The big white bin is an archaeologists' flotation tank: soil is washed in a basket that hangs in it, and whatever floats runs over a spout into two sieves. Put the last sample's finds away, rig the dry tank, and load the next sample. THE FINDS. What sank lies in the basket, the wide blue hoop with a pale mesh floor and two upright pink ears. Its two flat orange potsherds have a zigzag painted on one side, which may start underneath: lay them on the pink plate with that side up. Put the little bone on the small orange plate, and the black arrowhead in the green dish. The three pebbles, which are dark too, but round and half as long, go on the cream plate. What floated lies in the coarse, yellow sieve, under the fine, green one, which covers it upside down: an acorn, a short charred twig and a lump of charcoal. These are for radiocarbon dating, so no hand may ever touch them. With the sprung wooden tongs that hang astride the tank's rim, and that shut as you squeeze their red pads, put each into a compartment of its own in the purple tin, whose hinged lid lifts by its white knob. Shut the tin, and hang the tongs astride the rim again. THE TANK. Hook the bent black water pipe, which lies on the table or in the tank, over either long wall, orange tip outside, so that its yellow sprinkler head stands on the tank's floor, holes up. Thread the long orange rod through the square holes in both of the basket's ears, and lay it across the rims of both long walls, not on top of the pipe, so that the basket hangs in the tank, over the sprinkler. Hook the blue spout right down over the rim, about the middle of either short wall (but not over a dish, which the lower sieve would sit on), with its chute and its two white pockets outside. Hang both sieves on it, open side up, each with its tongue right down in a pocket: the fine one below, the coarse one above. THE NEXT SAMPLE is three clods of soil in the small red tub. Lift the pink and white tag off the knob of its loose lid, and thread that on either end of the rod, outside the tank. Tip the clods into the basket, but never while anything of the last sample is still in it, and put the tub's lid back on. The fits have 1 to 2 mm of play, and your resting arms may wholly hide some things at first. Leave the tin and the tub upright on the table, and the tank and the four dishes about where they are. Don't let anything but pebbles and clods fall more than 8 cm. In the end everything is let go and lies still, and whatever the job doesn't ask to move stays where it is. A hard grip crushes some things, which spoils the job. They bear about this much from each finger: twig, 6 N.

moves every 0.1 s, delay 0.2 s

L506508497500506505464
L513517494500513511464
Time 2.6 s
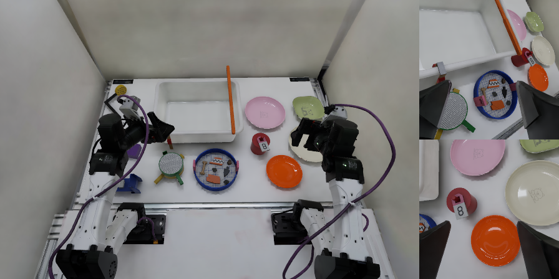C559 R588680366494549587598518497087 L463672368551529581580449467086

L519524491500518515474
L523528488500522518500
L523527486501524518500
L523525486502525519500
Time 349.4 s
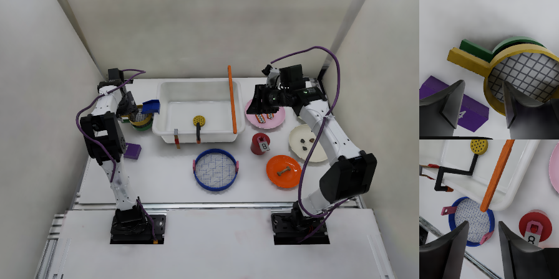C559 R542678391443566549582541540039 L408720412479592533589504546050

R498501502497503495500 L502479496499502500500
R496501501496502495500 L503477492
R495501501496502495500 L503473487498506499500
R495501501496502495500 L503469482498510499500
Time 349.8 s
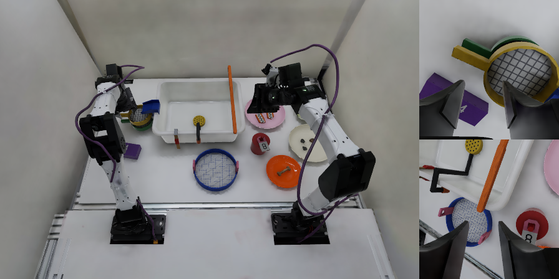C559 R542679392447569549585539537039 L409715412479592533589503546050

R495503501495503494500 L506462475498515498500
R494504502495504493500 L510455471500519498500
R495503501496504494500 L507463477501515499500
R495504501495504494500 L511466475501516499500
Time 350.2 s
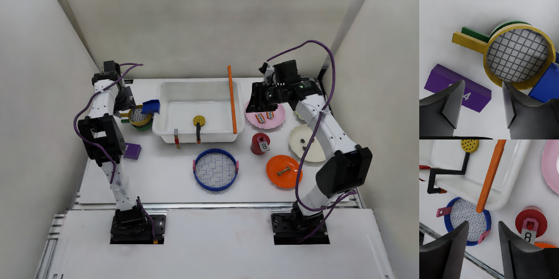C559 R541679393451572548587536535039 L411709408485594532593502537050

R496505501495504494500 L516471474500518499500
R494505503494505493500 L523474469500520499500
R493507503494505492500 L529475465501521498500
R494506501495504493500 L525484471500517499500
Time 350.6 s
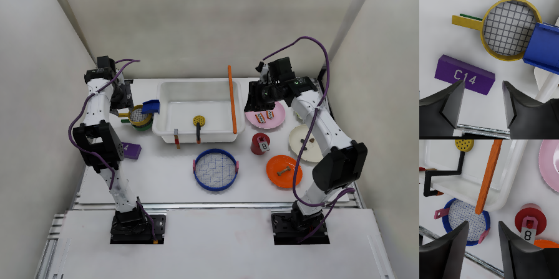C559 R540680394456576547589532531039 L413698402491593536597500524050

R494507501495505493500 L531489473500518499500
R494508502494506492500 L534495475500518499500
R493507503494506492500 L535499473499518499500
R493509502494505492500 L539498472501519498500
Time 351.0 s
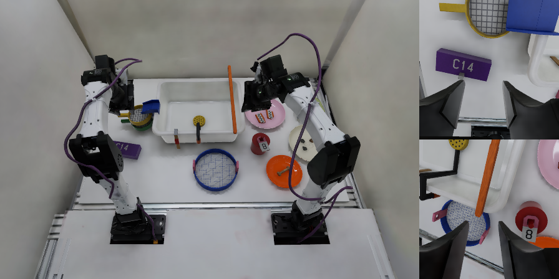C559 R538681395462581545592528527039 L420690395498591540600499508050

R495510500494505493500 L540497473503519499500
R497508499495505493500 L541500472503519499500
R495508500495505493500 L542503475504519499500
R493509501495505492500 L542505478505519498500
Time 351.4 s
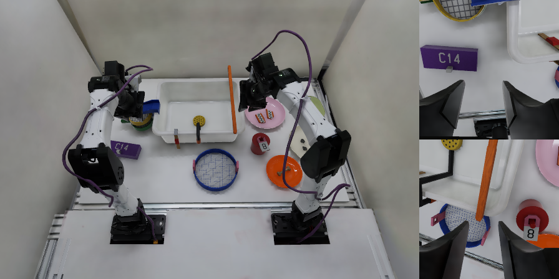C559 R536684397468585543594524523039 L432688386506591540600498491050

R492511501494506491500 L542508479505519498500
R493513501494506491500 L542511481505520498500
R494513500494506490500 L543512482506520498500
R496513499494506490500 L542514483506520498500
